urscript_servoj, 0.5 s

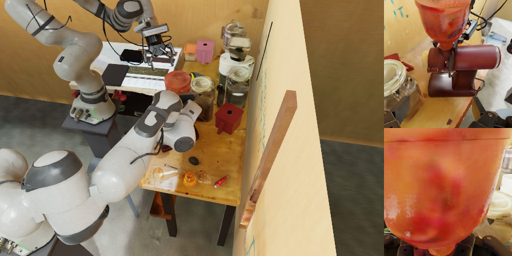R joints -18 65 71 -113 34 160 -115, 413 287 246, -26 91 -32, 96 27 -1, 53. L joints -8 -48 63 -162 -8 128 102, 315 429 288, 42 -62 -66, -83 -56 0, 88. Camera 628 -523 1080, -12 62 -78, 98 18 0
servoj([-0.3184, 1.1343, 1.2370, -1.9743, 0.5990, 2.7912, -2.0014]) # right
rq_move(102) # right
servoj([-0.1310, -0.8357, 1.0990, -2.8303, -0.1479, 2.2266, 1.7853]) # left
rq_move(1) # left

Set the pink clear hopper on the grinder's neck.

servoj([-0.3171, 1.1343, 1.2378, -1.9742, 0.5989, 2.7931, -2.0064]) # right
rq_move(26) # right
rq_move(0) # left
